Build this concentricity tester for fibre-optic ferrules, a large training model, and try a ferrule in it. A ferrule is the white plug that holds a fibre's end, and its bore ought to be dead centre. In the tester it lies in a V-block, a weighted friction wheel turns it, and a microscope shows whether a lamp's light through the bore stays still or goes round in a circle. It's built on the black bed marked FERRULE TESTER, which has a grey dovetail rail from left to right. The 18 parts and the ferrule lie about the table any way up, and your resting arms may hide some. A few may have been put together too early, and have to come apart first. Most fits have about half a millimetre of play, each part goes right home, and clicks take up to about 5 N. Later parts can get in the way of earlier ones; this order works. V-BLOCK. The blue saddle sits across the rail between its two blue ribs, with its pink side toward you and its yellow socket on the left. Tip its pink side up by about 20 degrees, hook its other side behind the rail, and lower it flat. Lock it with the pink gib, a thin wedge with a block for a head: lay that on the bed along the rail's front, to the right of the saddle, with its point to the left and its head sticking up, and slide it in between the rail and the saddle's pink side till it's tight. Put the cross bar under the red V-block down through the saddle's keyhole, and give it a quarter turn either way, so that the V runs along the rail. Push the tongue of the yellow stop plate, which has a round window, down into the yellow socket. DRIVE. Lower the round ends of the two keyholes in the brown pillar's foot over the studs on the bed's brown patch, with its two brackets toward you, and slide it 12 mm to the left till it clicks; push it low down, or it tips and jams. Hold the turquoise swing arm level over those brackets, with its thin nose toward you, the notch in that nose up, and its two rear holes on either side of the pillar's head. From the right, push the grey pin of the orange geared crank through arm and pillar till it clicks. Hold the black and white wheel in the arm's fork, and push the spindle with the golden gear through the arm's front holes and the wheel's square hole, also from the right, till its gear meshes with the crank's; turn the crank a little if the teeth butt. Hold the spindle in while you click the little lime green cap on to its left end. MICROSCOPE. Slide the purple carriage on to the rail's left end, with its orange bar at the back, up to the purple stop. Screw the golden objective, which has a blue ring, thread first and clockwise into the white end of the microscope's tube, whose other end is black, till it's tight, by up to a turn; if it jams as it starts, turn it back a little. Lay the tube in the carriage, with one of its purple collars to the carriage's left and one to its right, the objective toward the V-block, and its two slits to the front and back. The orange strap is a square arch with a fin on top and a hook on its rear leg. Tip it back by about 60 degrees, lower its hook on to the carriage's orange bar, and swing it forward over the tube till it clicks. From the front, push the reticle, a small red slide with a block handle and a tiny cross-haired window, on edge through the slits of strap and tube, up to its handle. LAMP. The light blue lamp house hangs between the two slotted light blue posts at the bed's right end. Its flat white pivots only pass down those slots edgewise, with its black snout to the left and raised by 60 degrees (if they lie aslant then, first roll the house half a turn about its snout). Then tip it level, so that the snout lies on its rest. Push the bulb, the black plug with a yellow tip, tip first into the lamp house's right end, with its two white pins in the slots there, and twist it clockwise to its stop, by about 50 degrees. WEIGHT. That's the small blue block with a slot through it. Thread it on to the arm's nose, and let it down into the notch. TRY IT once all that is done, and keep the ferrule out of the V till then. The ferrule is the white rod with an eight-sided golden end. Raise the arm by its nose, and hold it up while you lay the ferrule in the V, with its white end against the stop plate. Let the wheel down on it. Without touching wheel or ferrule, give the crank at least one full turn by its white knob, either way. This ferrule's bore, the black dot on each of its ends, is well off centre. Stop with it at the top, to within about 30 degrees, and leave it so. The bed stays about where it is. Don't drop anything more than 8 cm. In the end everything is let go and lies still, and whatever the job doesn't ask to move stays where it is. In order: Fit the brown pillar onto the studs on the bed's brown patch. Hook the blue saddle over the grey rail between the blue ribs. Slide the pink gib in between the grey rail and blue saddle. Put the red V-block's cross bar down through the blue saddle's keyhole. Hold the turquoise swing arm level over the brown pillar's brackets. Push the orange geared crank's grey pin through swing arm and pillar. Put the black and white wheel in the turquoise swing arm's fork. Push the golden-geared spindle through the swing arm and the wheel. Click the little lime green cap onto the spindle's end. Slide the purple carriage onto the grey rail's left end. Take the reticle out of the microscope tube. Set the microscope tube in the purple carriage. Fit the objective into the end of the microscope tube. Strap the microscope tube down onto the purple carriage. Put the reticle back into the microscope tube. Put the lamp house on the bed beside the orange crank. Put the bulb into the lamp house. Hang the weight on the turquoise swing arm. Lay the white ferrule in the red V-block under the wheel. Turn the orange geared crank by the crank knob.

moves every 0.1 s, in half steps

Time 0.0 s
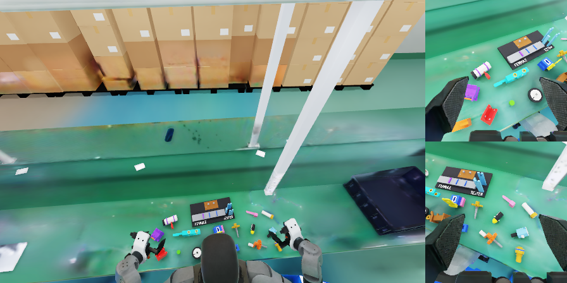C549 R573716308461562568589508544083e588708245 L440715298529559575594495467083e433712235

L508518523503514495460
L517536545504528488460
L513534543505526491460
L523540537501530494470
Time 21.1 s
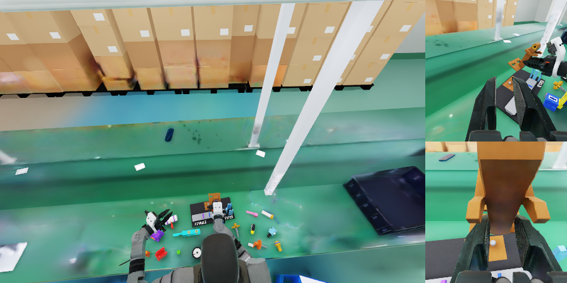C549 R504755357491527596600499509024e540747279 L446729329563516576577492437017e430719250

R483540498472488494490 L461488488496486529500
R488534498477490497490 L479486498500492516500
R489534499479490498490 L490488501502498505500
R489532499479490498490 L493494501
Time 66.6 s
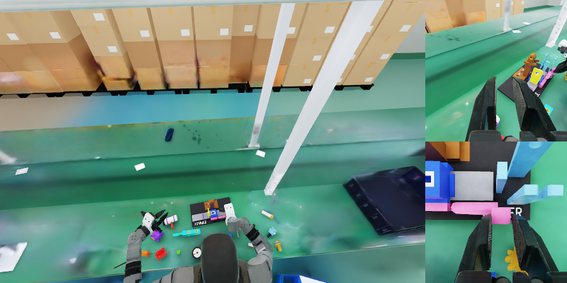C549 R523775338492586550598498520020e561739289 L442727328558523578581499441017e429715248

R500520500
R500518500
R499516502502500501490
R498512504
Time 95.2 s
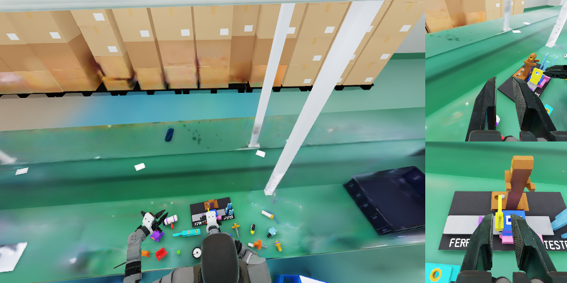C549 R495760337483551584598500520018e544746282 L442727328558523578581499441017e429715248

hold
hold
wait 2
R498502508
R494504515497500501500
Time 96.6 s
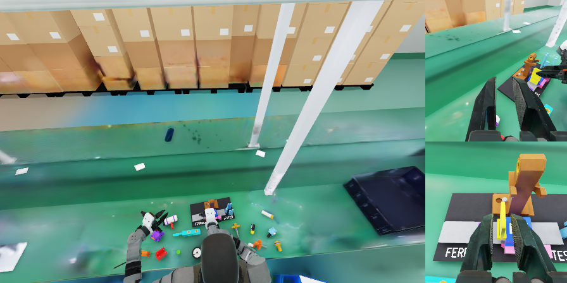C549 R493764342482552583598501521018e543745285 L442727328558523578581499441017e429715248

R499502515
R501500512502500501482
R501498507500500500482
R500496504502500501493
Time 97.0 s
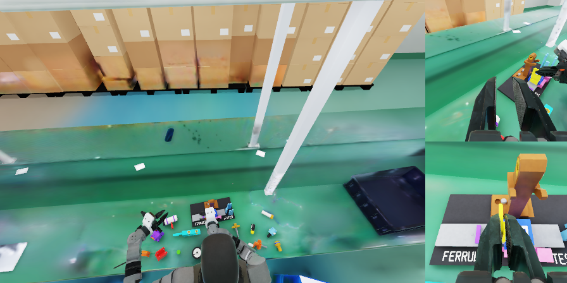C549 R493764343483552583598500520004e543745285 L442727328558523578581499441017e429715248

R498496504
R498496504
R498496504
R498496504
R498496504
R498496504
R498496504
R498496504
R498496504
R498496504
R498496504
R499492502
R500486500
R500486500
R500482500
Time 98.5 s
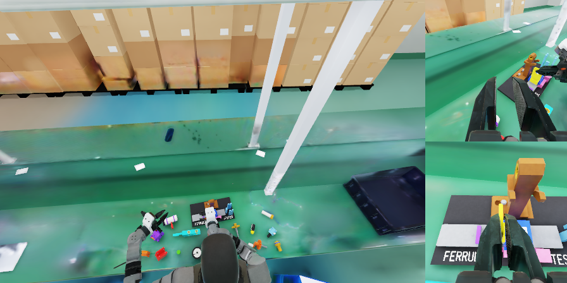C549 R493763343482552584598500521004e543744286 L442727328558523578581499441017e429715248

R501482503
R501480503
R501484503
R501484503
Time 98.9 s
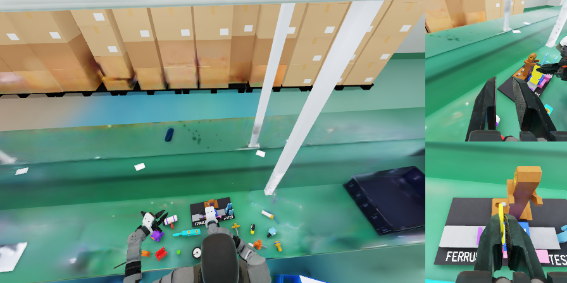C549 R493761344482552584598500521004e542744286 L442727328558523578581499441017e429715248

R502484501
R502484501
R503488499
R502494501
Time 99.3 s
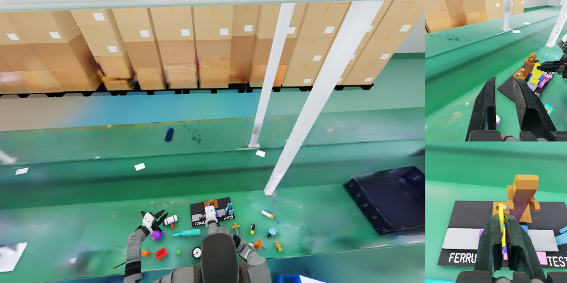C549 R493759344481551584598501522004e542744287 L442727328558523578581499441017e429715248

hold
hold
hold
R494492499 L491526486493500510535
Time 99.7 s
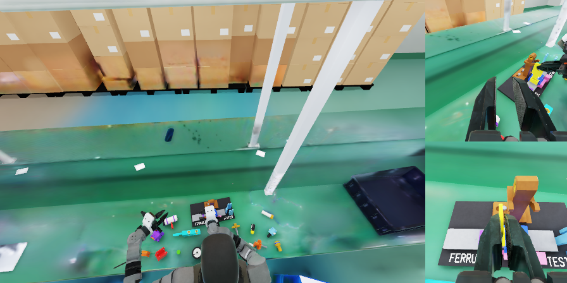C549 R493758344481551584598501521004e542744287 L442728328558524578581499441024e430715247

R485484499 L484552471483500518535
R482484499502500501497 L480558466482500525522
R490478493502498505497 L479554464482502525505
R498470487501498510497 L478554456481504526500
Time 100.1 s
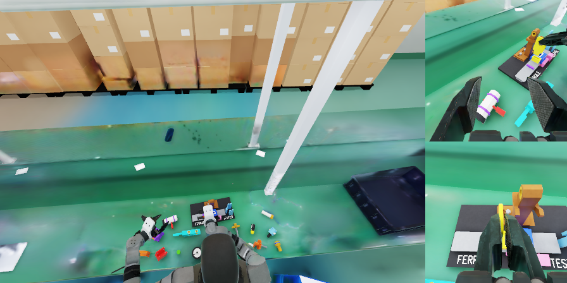C549 R490755343480550584598503522004e540743288 L439738322554540574581502441052e430714244

R497464485501498512497 L480550457482504525500
R517458482501500519497 L479550455482504525500
R536452476500500525497 L479550450480506525500
R537450477502500526497 L480546453481506522500
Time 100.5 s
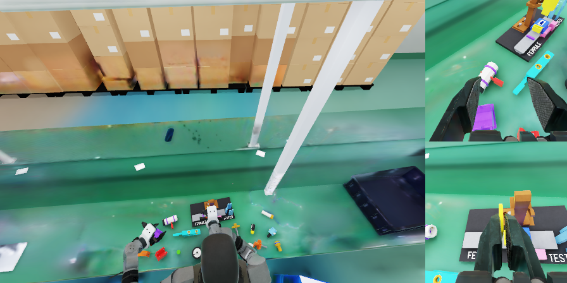C549 R494748340474546585597514522004e544744286 L435747313549556567579505438052e431711241

R551458482501500523497 L482544454481508522500
R565472485502502522497 L481544451480508521500
R575478488502502522497 L478548447478506520500
R572482489502502517497 L479546446476508519500
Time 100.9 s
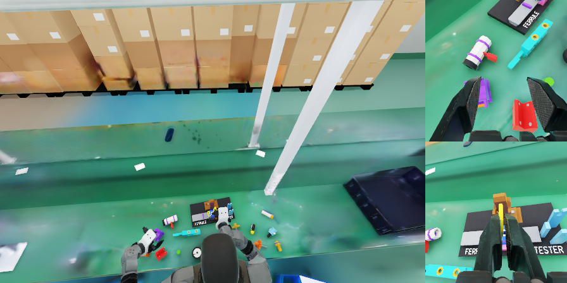C549 R505743338471543586595525520004e554745280 L433755305545569557575506434052e431710239

R576488493502502513497 L480546444476508519500
R579496493501502510497 L479548441476508519500
R579498493502500508497 L480544444477508517500
R579496493 L482542445478506515500
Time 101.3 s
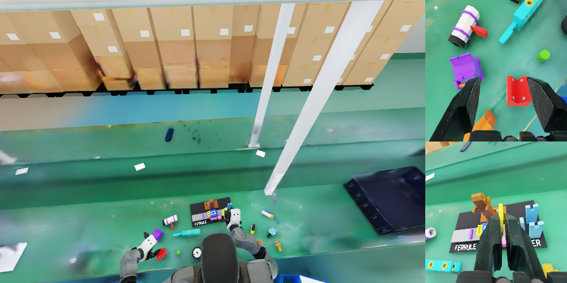C549 R519744336470541586594529519004e566743272 L430762296540580545571505429052e432708237

R579498493504500502497 L484540446477506513500
R579492493505496498497 L488532455483504511500
R582488492509494496497 L489528462485504508500
R581484493509492496497 L491524466487502507500
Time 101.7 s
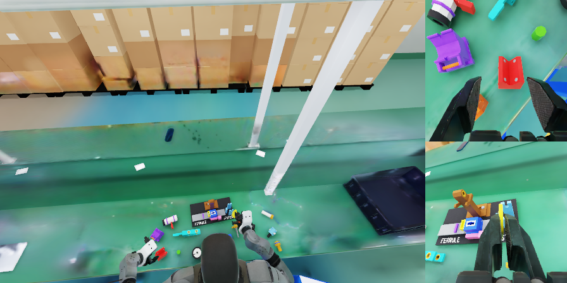C549 R533744334468541586594527522004e577736262 L428766290536586536568502427052e432707236

R577470492513488493497 L494520469488502505500
R576458493515482490497 L494516474490502506500
R571456495515482490497 L494514477491502504500
R561448496517478489497 L499520486494500503500
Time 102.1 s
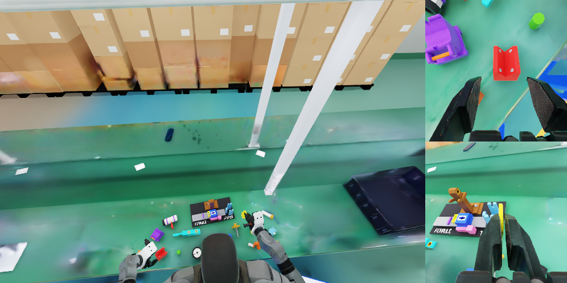C549 R544739332460537584592521534004e584725253 L427768287534588532567501426053e432707236

R551446498519478490497 L504526493
R543452500518480487497 L505526496
R536458501517482489497 L502520492
R531466501516482488497 L499512490
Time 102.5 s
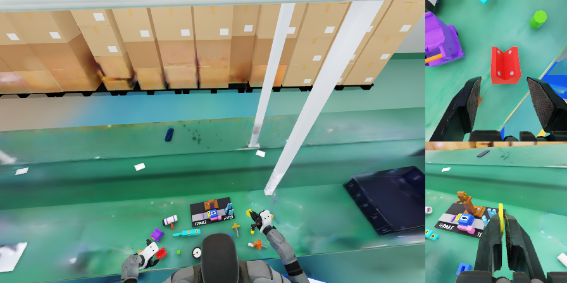C549 R549731331450531581586515548004e586720250 L428771287534588532567501426053e432708237

R529472502513484489497 L496508491
R526476503512488491497 L496506491
R520486501506494492497 L498506492
R520494504506494492497e505484498 L498506492
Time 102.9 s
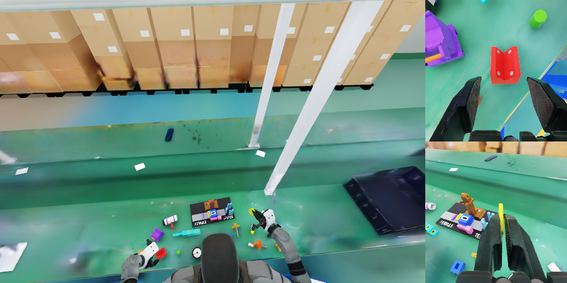C549 R552728331444527578582509556004e587719250 L428771287534589532567501426053e432708237

R520498504506492492497 L498504495
R524500506508490493497 L498504495
R522502505508490493497
R522502505509490491497
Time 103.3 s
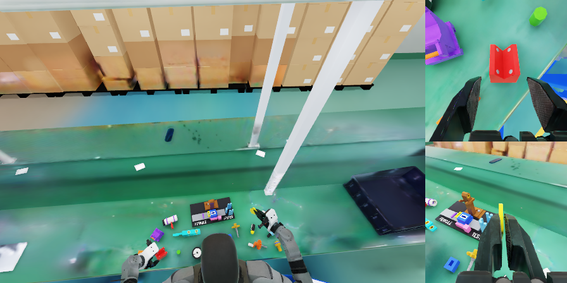C549 R554727331439525575578504562004e587718251 L428772286534589531567500426053e432708237

R519504503506492492497
R516504504503496495497
R512502504
R510500503
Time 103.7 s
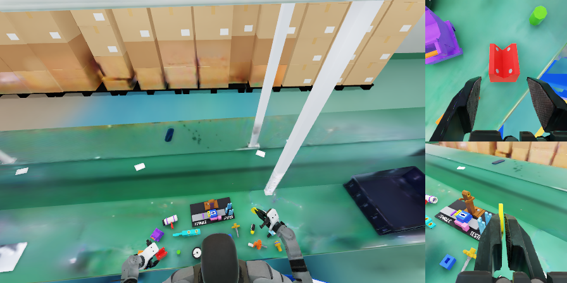C549 R555728332437524574576501565004e587718252 L428772286534589531567500426053e432708237

R508500502
R509500500
R509500500
R508498502
